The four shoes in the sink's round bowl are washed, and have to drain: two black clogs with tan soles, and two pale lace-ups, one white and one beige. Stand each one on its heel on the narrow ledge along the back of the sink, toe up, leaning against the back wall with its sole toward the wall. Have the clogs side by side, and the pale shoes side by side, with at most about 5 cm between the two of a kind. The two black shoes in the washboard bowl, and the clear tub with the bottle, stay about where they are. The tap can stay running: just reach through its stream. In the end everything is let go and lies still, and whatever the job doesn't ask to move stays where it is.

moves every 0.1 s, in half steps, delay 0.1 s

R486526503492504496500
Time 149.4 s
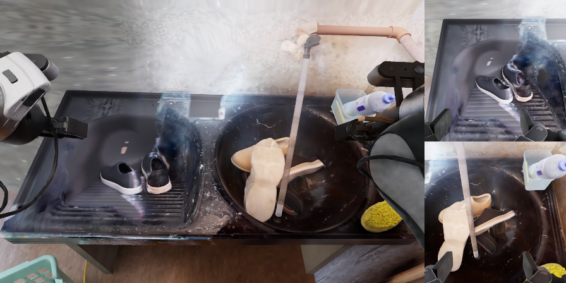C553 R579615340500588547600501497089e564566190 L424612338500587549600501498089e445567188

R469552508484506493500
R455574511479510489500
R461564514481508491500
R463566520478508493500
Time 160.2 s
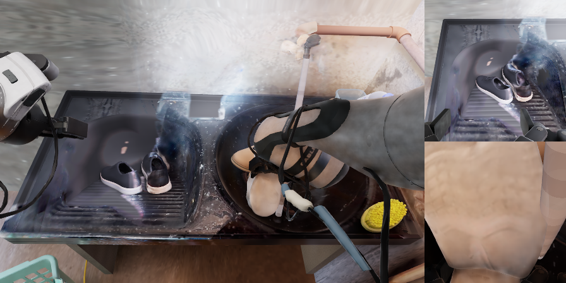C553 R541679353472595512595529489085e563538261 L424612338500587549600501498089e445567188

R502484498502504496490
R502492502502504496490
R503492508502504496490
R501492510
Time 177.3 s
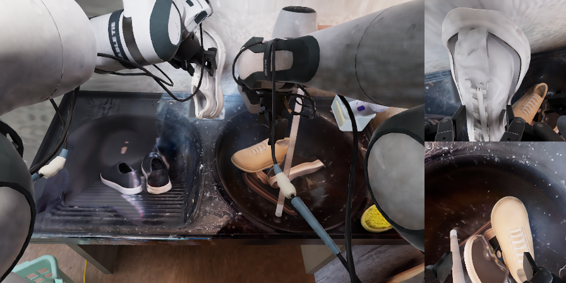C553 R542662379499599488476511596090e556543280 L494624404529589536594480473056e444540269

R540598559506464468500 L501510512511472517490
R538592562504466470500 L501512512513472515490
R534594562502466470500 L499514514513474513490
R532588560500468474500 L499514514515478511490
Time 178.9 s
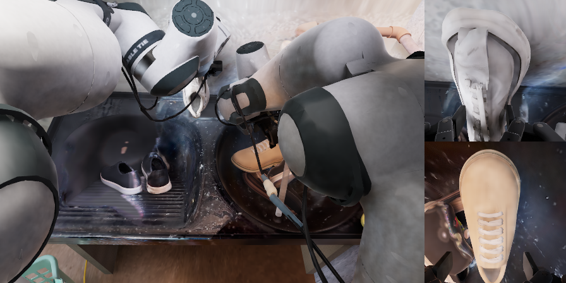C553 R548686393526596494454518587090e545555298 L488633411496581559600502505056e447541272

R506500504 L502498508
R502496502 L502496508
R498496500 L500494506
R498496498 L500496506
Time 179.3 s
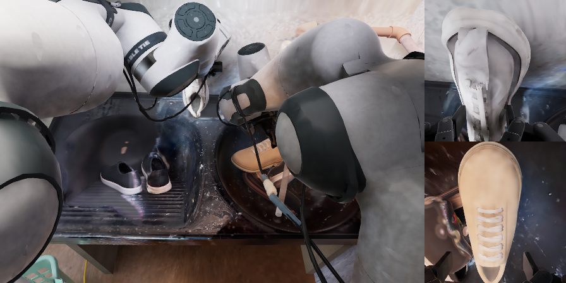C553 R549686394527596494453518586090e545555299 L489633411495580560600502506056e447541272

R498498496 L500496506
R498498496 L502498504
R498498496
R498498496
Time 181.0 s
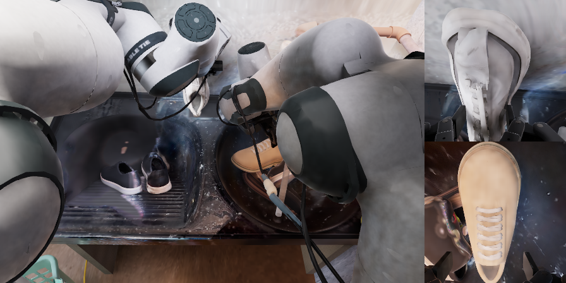C553 R549686394526596494453518587090e545555299 L489632412496580560600501505056e447541273

hold
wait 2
L499506512498498502490
L499514524498496504490
L498520536498494506490
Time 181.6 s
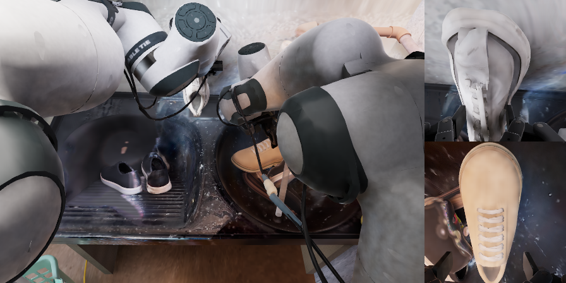C553 R549686394526596494453518586090e545555299 L489633413495579561600502505056e448542274

L497526544498492508490
L498526534498494506490
L499524524500496504490
R500512500500500498500 L497522512
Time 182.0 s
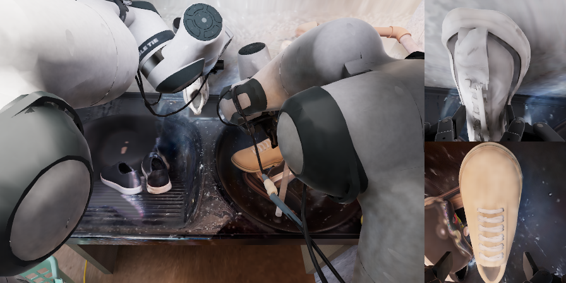C553 R549686394526596494453518587090e545555299 L489636417492580560600504508056e451543278

R500524500 L496518506
R506542498 L496516504
R512556501 L496512502
R516564505 L498510502
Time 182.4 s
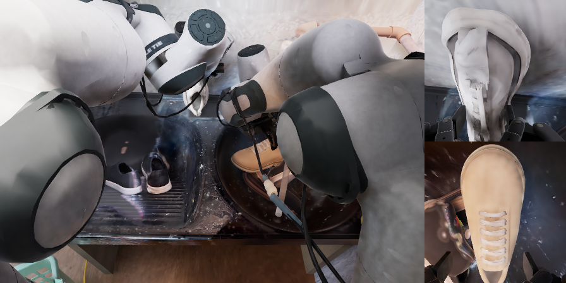C553 R549688392526596493454519587090e545556299 L489639418491580560599505509056e452544280

R515554511 L498508502
R513548513 L498506502
R509540513 L498506502
R507536512 L498506500
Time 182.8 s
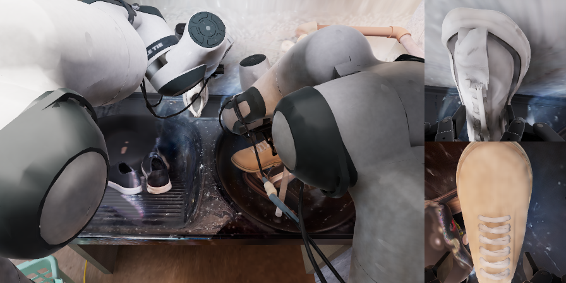C553 R551694391527596493454519587090e544558302 L489640418491580560599505509056e452545280

R507536512 L498504500
R507534512 L498504500
R507534512 L498504500
R507534512 L498504500
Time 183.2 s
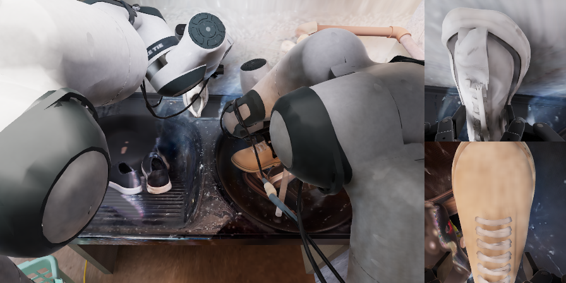C553 R552697391527596493454519587090e544559303 L489640418491580560599505509056e452545281

R505532512 L498506500
R503526512 L498504498
R503520512 L500504496
R501516512 L500502496
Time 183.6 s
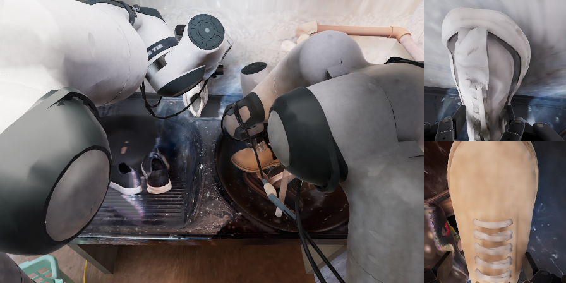C553 R552699391527596493454519587090e544560304 L489641419491579560600505509056e453545281

R501514512 L500502496
R501514510 L500502496
R503510508 L500502496
R504506506 L500502496
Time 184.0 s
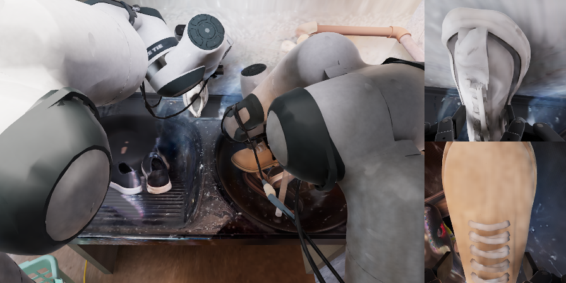C553 R552701392527596494453518587089e544561305 L489641419491579560600505509056e453545281

R502500506 L500502496
R502496506 L500502496
R502496506 L500502496
R502496504 L500502496
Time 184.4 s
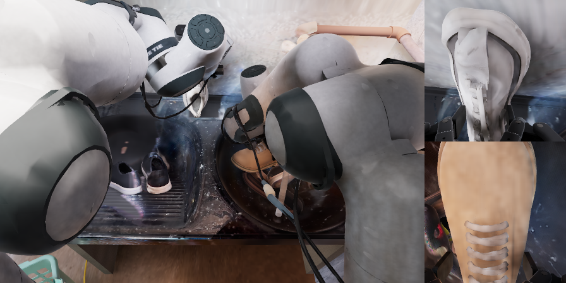C553 R552701392527596494453518587089e543561305 L489641419491579560600505509056e453545281

L500502496
L500502496
L500502496
L500502496
L500502496
L500502496
L500502496
L500502496
L500502496
L500502496
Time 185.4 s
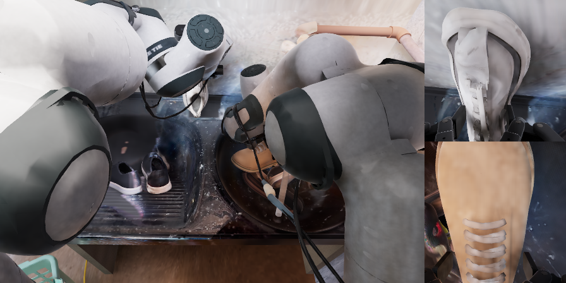C553 R553701393527596494453518587089e543561305 L489641419491579560600505509056e453545281

L500502496
L500502496
L500502496
L500502496
R500500500498500498460 L500502496498500500533
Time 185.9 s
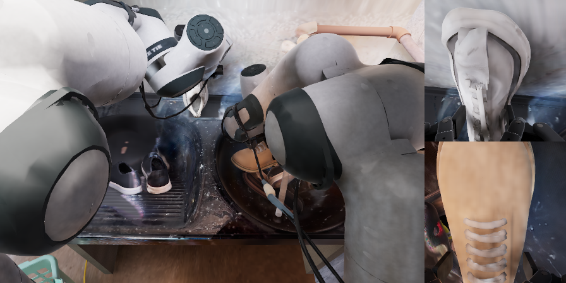C553 R553701393527596494453519587089e543561305 L489641419491579560600505508056e452545281

R500500500498500498460 L500502498498500500533
R498500500500500500460 L500502498498500500533
R498502500500500500460 L498500500500500500526
R500508498500500500460 L498496504500498500516
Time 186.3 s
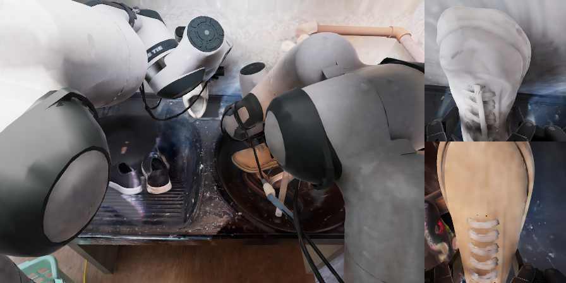C553 R553700393528596493454520586058e543561305 L489642418491580560600505508082e452545280

R500512498500500500460 L498494506500498500507
R500512500502500500460 L498496506
R500512500502500500460 L498498506
R500512500 L496500504
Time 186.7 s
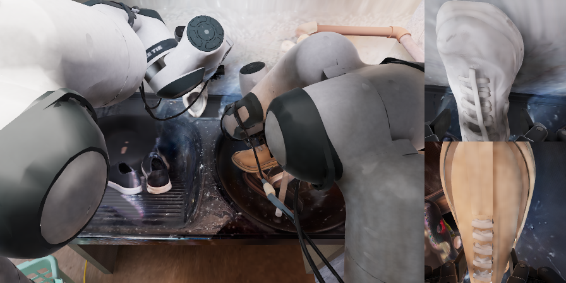C553 R553700393528596493454520586057e543561305 L489641418492580560600504508089e452545280

R500512500 L496500504
R500512500 L496500504
R500512500 L498500506
R500512500 L498500506
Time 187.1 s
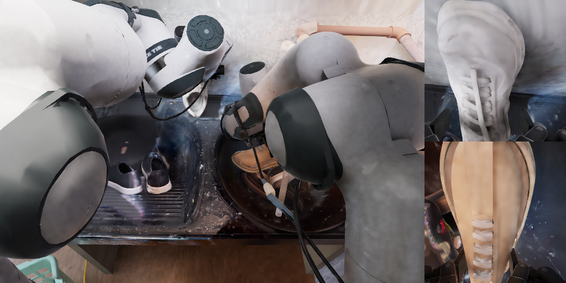C553 R553700393528596493454520586057e543561305 L489641418491580560600504509089e452545280

R496480500 L501478488
R494450500 L506458470
R492418502 L509438454
R488390501 L510424440
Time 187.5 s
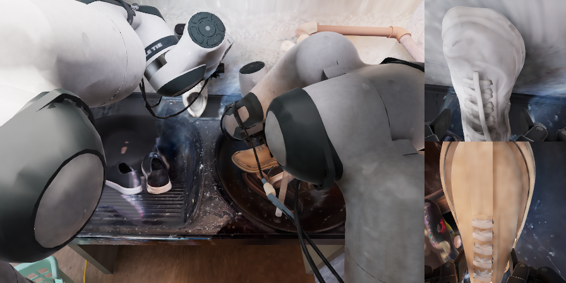C553 R553698393529596493454520586057e544560304 L489637417490580560599505510089e451544278

R488400499 L505442446
R490424495 L501468456
R495454492 L498494468
R499474490 L497510478
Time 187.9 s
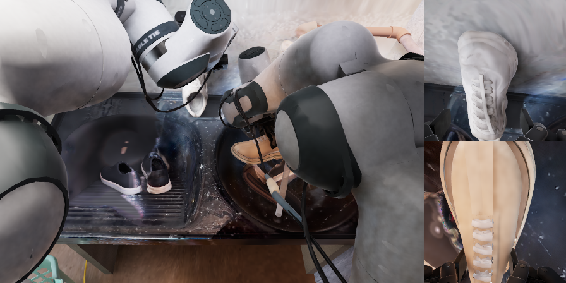C553 R551688394528596494454519587057e545556301 L490628412490579560599504511089e448541272

R499484490 L501514484
R499490490 L503508488
R498494492 L502500494
R500496494 L502494498
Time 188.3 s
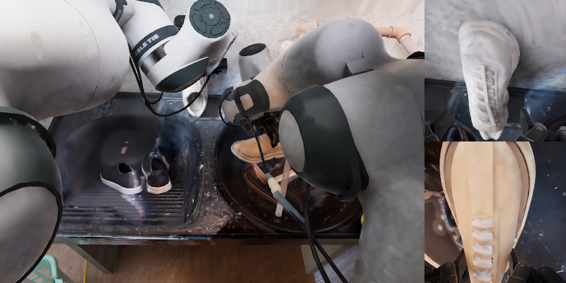C553 R551686393528596494454519587057e546555299 L490631410490580559599505510089e447541272

L500494500
L500496502
hold
hold
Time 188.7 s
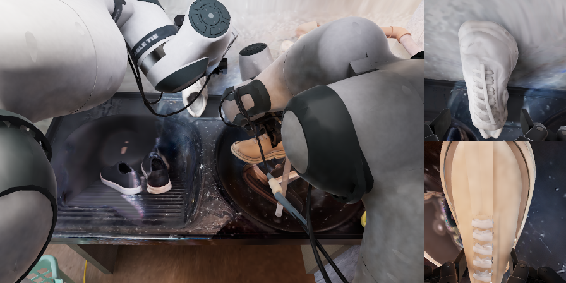C553 R551685393528596494454519587057e546555298 L490630410490580559599505509089e447541271

hold
hold
hold
hold
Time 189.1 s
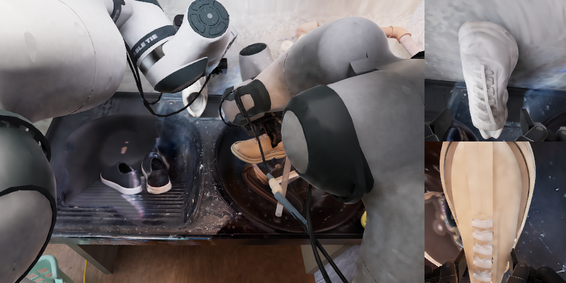C553 R551685393528596494454519587057e546554298 L490630410491580560599505509089e447541271

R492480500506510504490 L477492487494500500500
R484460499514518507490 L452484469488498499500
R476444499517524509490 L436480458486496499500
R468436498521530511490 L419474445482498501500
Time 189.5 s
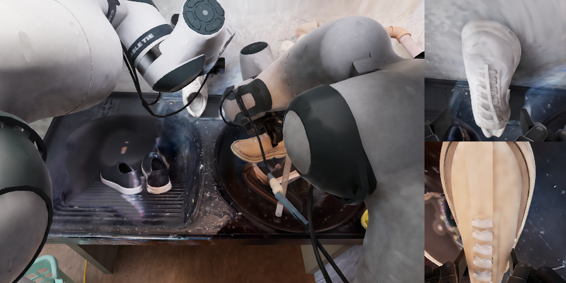C553 R551683393527596495459516590057e547553296 L486629408491582557600504509089e445540269

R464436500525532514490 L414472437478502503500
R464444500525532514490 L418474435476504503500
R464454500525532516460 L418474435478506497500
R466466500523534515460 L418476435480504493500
